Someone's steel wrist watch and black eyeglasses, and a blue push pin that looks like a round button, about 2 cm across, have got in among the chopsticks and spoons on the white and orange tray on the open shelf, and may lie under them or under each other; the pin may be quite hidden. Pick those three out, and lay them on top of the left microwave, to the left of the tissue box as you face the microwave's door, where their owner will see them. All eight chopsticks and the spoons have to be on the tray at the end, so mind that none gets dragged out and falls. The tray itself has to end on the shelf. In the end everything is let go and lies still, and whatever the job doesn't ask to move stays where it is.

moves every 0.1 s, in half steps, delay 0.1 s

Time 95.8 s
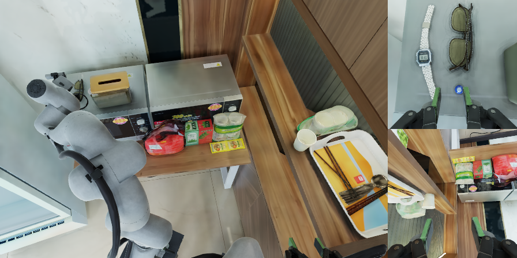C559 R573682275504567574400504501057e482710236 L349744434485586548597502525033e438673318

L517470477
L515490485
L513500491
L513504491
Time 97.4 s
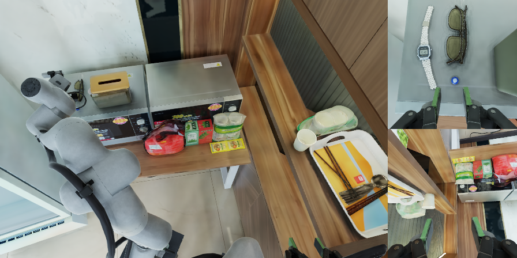C559 R573682275504567574400504501057e482710236 L351741432487587548597500526033e436671311

hold
hold
hold
hold
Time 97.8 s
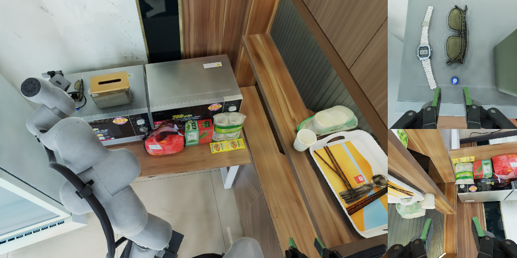C559 R573682275504567574400504501057e482710236 L351741432487587548597500526033e436671311

hold
hold
hold
hold
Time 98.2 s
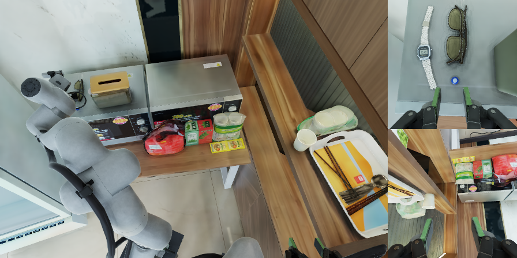C559 R573682275504567574400504501057e482710236 L351741432487587548597500526033e436671311

done
